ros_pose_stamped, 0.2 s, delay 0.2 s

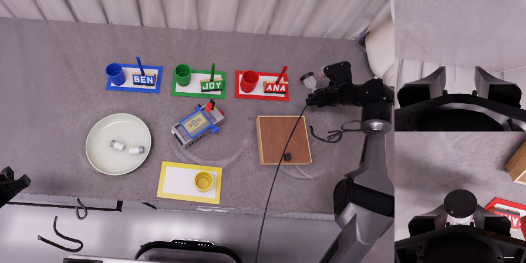R 566 -396 51, 47 17 -87, -35 94 -1, 41. L 233 423 192, 68 36 -64, -47 88 0, 39. Camera 152 -26 762, 35 1 -94, 5 -100 1
right_pose: {position: {x: 0.5663, y: -0.3963, z: 0.0510}, orientation: {x: -0.170, y: 0.951, z: 0.042, w: 0.255}}
right_gripper: {position: 0.0411}
left_pose: {position: {x: 0.2330, y: 0.4229, z: 0.1919}, orientation: {x: -0.220, y: 0.879, z: 0.101, w: 0.410}}
left_gripper: {position: 0.0390}

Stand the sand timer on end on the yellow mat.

right_pose: {position: {x: 0.5552, y: -0.3836, z: 0.0904}, orientation: {x: -0.124, y: 0.934, z: -0.007, w: 0.336}}
right_gripper: {position: 0.0000}
left_pose: {position: {x: 0.2562, y: 0.3753, z: 0.1975}, orientation: {x: -0.208, y: 0.858, z: 0.042, w: 0.467}}
left_gripper: {position: 0.0398}
